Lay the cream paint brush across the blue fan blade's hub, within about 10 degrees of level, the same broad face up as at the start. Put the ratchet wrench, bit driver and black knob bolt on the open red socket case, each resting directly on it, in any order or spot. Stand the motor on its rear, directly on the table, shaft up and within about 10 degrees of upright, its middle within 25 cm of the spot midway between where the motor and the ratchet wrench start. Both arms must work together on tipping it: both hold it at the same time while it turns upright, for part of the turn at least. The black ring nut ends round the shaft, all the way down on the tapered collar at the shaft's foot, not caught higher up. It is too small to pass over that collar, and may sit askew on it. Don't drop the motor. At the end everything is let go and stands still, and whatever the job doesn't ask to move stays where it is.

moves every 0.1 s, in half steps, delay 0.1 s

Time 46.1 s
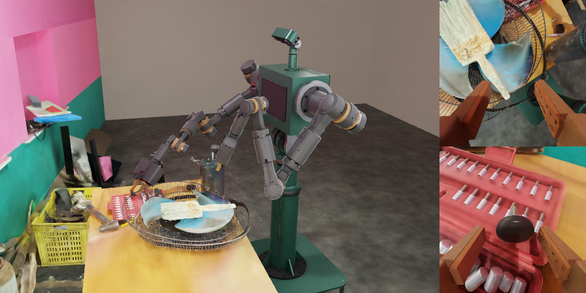C520 R402719696446570454435500576044e473666799 L496666638466589530529479593036e546674607

R540440531502508488500
R558464534506518470500
R570492540513528454500
R573502539514530450507
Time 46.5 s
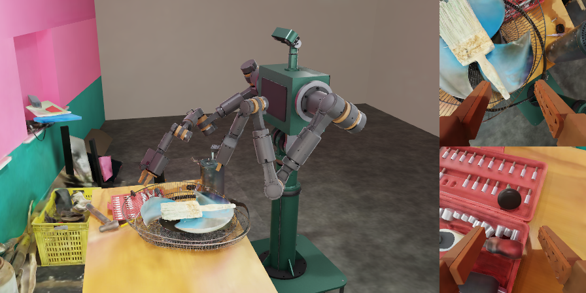C520 R414714705458584467448508585044e471664801 L496666638466589530529479593036e546674607

R570500536511530453507e505498468
R570500536511530453506e510502467
R572500535511530451500
R574500537512530449500
